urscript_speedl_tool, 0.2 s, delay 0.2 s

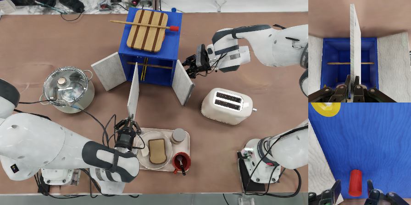R 145 902 534, -80 58 12, 15 0 99, 49. L -117 860 246, 14 29 95, -99 0 14, 6. Camera 1036, 0 94 35, 100 0 0

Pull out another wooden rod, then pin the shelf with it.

speedl(in_tool([0.003, 0.000, 0.000, 0.00, 0.00, 0.00]), a=5) # right
rq_move(111) # right
speedl(in_tool([0.000, 0.000, 0.000, 0.00, 0.00, 0.00]), a=5) # left
rq_move(254) # left
